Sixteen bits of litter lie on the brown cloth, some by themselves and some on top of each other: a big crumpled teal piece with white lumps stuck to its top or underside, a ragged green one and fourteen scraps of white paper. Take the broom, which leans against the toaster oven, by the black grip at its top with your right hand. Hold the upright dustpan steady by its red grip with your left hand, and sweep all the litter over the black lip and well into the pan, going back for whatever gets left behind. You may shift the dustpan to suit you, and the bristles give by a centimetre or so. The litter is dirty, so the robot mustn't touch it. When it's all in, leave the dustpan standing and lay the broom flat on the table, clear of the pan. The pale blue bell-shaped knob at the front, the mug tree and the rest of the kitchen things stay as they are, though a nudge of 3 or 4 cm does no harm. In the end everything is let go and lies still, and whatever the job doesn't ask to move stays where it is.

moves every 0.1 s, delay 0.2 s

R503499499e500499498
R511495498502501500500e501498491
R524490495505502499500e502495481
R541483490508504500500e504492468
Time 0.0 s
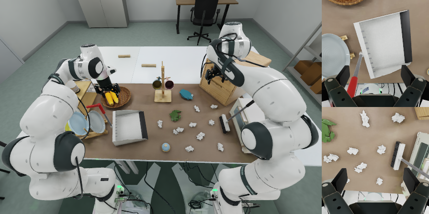C550 R584649420505600499599495510088e594604305 L413666406504600493600496499088e407604291

R557476483511505501500e508490453
R569473474513505502500e512489440
R576474465515506505500e518491429
R579479457516505509500e525494422
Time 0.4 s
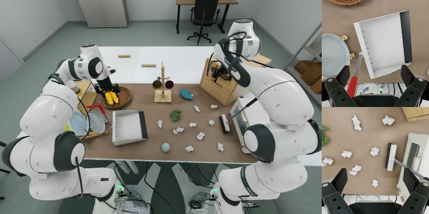C550 R596644420506600505600494505088e596603300 L413666406504600493600496499088e407604291

R580488452516505513500e533500418
R576500451516504517500e540506418
R568514453516502520500e545512422
R555526457515501522500e547517428
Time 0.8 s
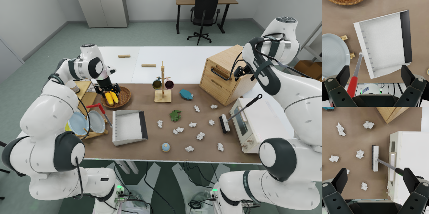C550 R623635410502598520600499496088e602601283 L413666406504600493600496499088e407604291

R541534464514499522500e547521436
R526536472512498521500e545523447
R513532480510497518500e539522458
R502523488508497514500e529517470
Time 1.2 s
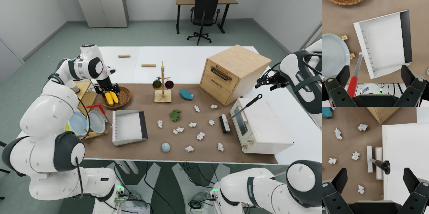C550 R645641397487594533598516493088e613604265 L413666406504600493600496499088e407604291

R494512495506497510500e519512481
R490504500504498506500
R491500502503498504500
R493499503503499502500
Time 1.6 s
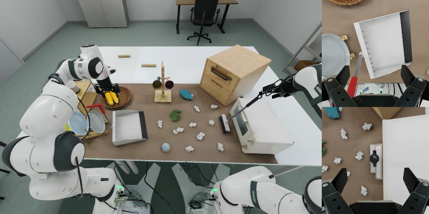C550 R648648392475589538596529495088e620608256 L413666406504600493600496499088e407604291

R494498503503499502500
R495498502503499502500
R495499501502499502500
R497499500
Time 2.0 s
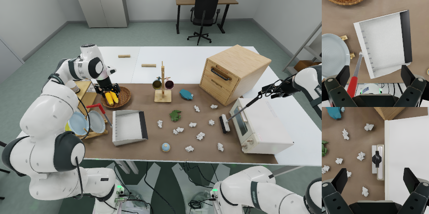C550 R648648392475589539596529496088e621609256 L413666406504600493600496499088e407604291

hold
hold
hold
hold
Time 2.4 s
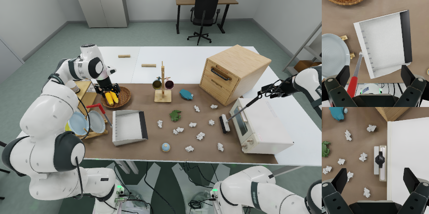C550 R646648393473588540595531497088e621609255 L413666406504600493600496499088e407604291

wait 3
R501508501500500500495 L499495499500495500500
R501515501500500500495 L499490499500489501500
R496532508500500500490 L497479496500476501500
R490544513500500500494 L494468492500464502500
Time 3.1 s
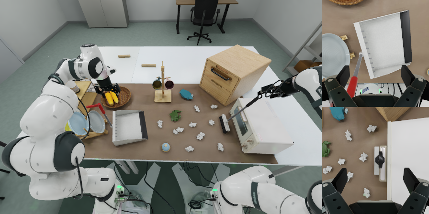C550 R647649393473587540595531497085e622609255 L413666406504600494600496501088e407604291

R487547516499500500489 L491464486500455502500
R487544516499501500494 L489462481500449502500
R491532513499501500489 L488468477500447502500
R495523510500501500495 L488473474500445502500
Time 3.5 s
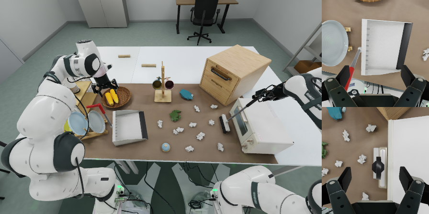C550 R644660396472587540595532497074e622609255 L411659405504600496594498534088e407604290

R499512506500500500460 L487480472500445502500
R501505503500500500460 L487486470500445502500
R502502501500500500460 L486493467500445502500
R502501501500500500460 L485499465500444502500
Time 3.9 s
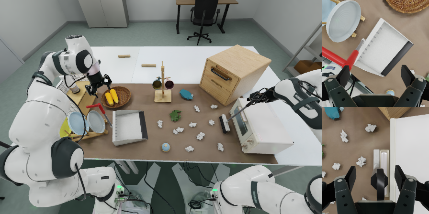C550 R642667399472587540595532497055e622608258 L406651400503600498562499578088e408604284

R501501501500500499471 L485503464500446501500
R501501501499500499478 L485506464500447501500
R501501501499500499481 L489507469500458501500
R501501501499500499481 L492506475501467501500
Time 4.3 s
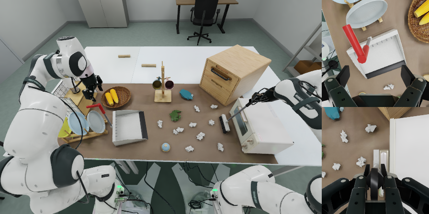C550 R642667399472587540595532497020e622608258 L400650393501600499512501599088e410604278

R501501501499500499481 L498505483501480501500
L501503489501489501500
L503502493501494500500
L503501496501496500500
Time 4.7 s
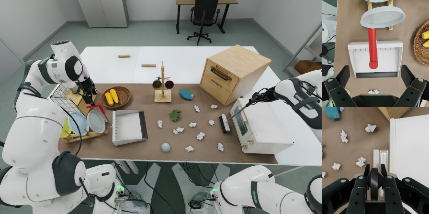C550 R642667399472587540595532497020e622608258 L396651387500600499481501598088e413605273

L502501497501497500500
L502501497
L502500497
L501500498
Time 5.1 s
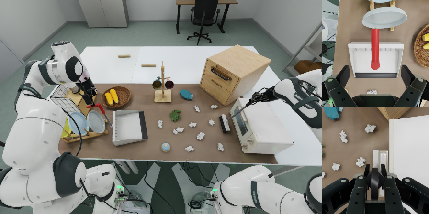C550 R642667400473587540595531497020e622608258 L397652387500600499478501598088e413605272

R499501498
R499501498
R499501498
R499501497 L500501502
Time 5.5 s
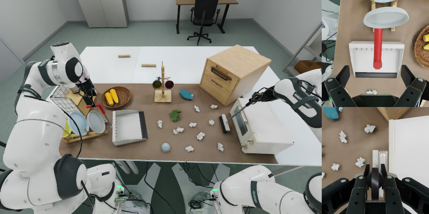C550 R642667400473587540595531497020e622608259 L397652385500600499477501597088e414606271

R499501497
R499501497
R499501497
R500501497
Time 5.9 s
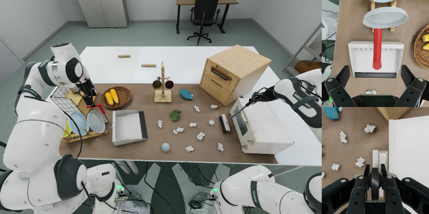C550 R642667400473588540595531497020e622608259 L397652386500600500477500597088e414606270

R490496499500497500490 L502509503500501500493
R481491502500495499490 L503518505500501500493
R454488503501491494490 L503532504500501500486
R430485503502488490490 L503542502500501500492
R413484500503488485490 L502539500500500500486
R407484495504491482490 L502531498500500500493
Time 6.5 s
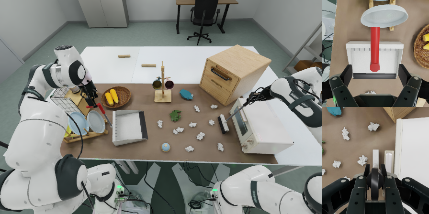C550 R635666400473589537596528502020e620607259 L397657387500600500478500598077e415606270

R407487489506495482490 L501517496500500500460
R408490484507497483490 L501507496501500500460
R410492481507501488490 L501501497501501500460
R411493480507504493490 L501499497501501500460
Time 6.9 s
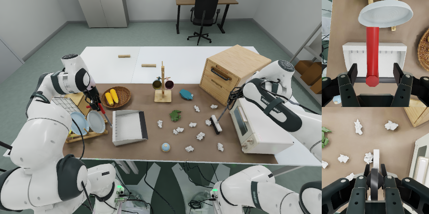C550 R606664401486593534598510515020e616607258 L397667388500600499478501597056e415606270

R411493481506510497490 L501498498501501500469
R410493483505514499490 L501499498500501500477
R407493488505518501490 L501499499500501500481
R405493493504520502490 L501499499500501500481
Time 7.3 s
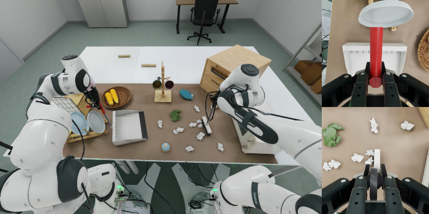C550 R574664395497593536599499511020e609606256 L398667387500600500477500597020e415606269

R402492501504520502490 L501499499500501500481
R400492508503520502490
R399491515502516502490
R397491520501513503490
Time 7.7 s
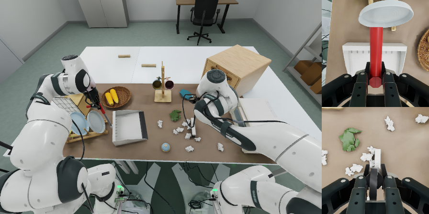C550 R550664391504592539600498496020e603604259 L398667387500600500477500597020e415606269

R394491523501506503490
R392491525501501504490
R389491525501494504490
R387491523500489505490
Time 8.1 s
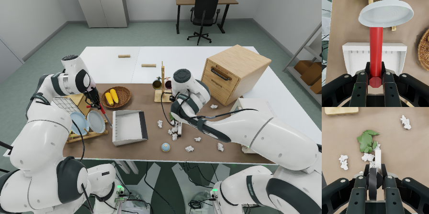C550 R523664394509592539599496487021e592602275 L398667387500600500478500598020e415606269

R387491517500484505490
R389491513500480504490
R395491506500479504490
R400491502500478504490
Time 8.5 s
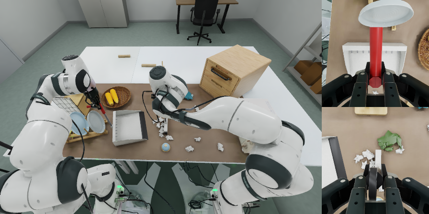C550 R495664399503592539600497500021e583603293 L398667387500600500478500598020e415606269

R406490496500484506490
R410489492500489507490
R415489489499494509490
R419489487499496510490
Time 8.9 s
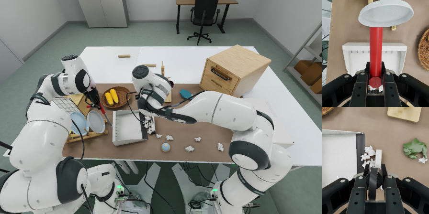C550 R471664399494592538598498519021e574608306 L398667387500600500478500598020e415606269

R422489487499499510490
R420491484499500510490
R436478487499501509490
R451464491499501508478
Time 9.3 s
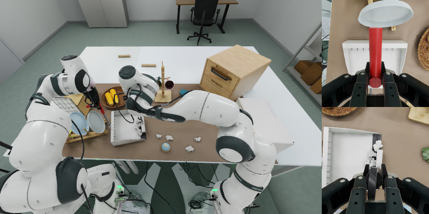C550 R451663396488592537597502526022e563615313 L397666387500600500478500598020e415606269

R487452499499502506478 L502501500
R520441506501502503480 L502501500
R558449505503502499481
R582457500504501496481
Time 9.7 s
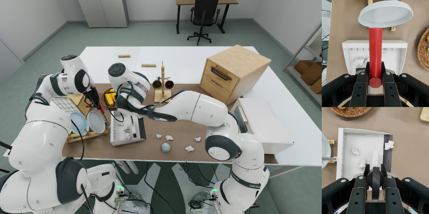C550 R445657395486593535597505526020e559618315 L397666387500600501479500598020e415606268

R603469489504501496481
R618477480505502497490
R626482473505503499490
R632487469506504500490
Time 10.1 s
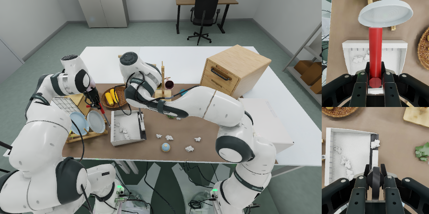C550 R462650396489593534597502526020e568612309 L398666387500600500479500598020e415606268

R634496463505505500490
R632501459505505501490
R627499457505505503490
R621493456506505505490
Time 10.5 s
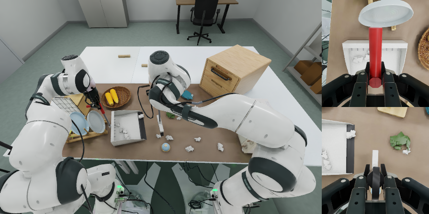C550 R496647390494594534597498523020e587602286 L398666387500600500479500598020e415606269

R617489454506505506490
R614488453507504506490
R612489452506504506490
R611489451505503506490
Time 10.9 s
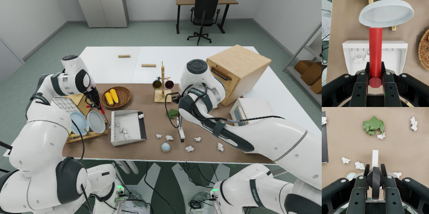C550 R535649377498594535599496516020e606606258 L398667387500600500478500598019e415606269

R610489451505503505490
R609489453506503505490
R610489456507503503490
R610490458507502503490
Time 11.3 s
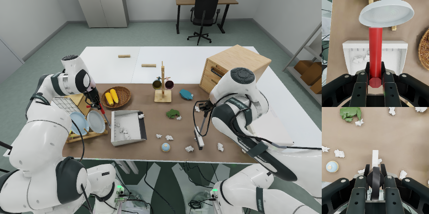C550 R567649363498594534599498512020e618619237 L398667387500600500478500598019e415606269

R610491461507502503490
R610491464507501503490
R598505470507501502490
R586518476506500502490
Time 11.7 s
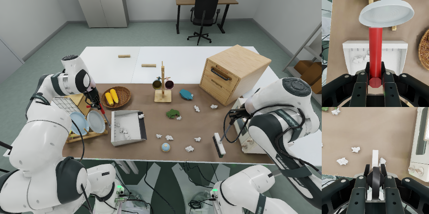C550 R595648352498594534600499509020e624633223 L398667387500600500478500598019e415606269

R557528485506500502490
R534532493506499501490
R515521498506499501490
R507509503506499500490e500521491
